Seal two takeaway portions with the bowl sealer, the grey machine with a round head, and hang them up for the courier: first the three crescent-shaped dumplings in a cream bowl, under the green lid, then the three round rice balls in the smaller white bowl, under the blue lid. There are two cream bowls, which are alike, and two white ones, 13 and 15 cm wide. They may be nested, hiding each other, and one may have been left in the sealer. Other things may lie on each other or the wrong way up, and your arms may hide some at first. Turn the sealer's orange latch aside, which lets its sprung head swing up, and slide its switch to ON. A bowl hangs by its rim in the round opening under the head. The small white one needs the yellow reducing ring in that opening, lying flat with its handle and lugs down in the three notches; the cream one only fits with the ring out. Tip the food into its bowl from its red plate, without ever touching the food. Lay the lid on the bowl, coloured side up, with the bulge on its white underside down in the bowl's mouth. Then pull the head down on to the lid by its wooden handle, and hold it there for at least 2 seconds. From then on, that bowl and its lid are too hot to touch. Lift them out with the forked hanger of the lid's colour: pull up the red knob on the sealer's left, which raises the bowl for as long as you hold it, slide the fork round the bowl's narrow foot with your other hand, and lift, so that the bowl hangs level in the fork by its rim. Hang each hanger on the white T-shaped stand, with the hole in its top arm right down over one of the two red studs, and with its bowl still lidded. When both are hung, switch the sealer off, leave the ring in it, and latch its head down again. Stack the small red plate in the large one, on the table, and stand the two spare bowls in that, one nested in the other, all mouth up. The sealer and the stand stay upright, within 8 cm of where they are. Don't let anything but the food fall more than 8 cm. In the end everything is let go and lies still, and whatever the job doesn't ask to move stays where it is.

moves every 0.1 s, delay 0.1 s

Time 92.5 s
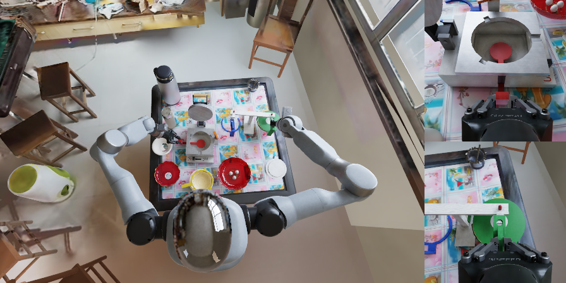C570 R592789391502589545600502492009e632690280 L448829373555583498497500400024e393694317

R505500532
R503501522
R502500514 Le506497503
R501499507e494490508 Le506497503
R499499503e495491506
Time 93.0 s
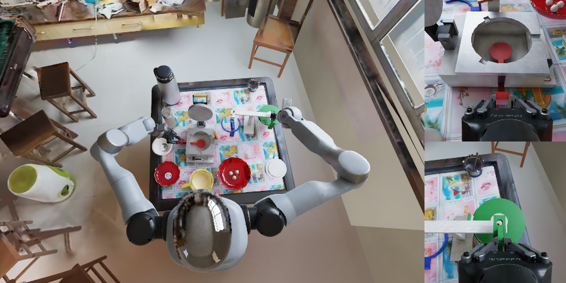C570 R594790401503589545600501492009e627685290 L448829373556583498497500400024e394693318

R500498502
R500499502
R499499502
R499499502
R499499501
hold
hold
R499499501
R499499501
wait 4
R499504500498500501492
R498508499497501502492
R500512499
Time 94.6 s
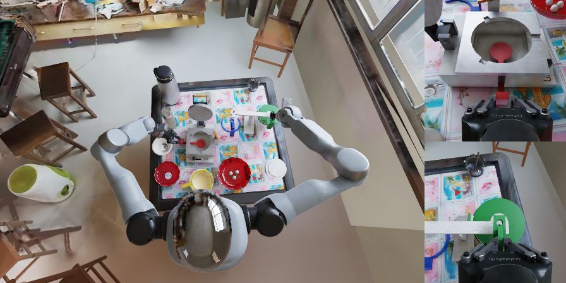C570 R593790402502590544600502492009e625683292 L448829373555583498497500400024e395693318

R501513499e494494508
R501512499e494492509
R502510499
R500505500
R500502500
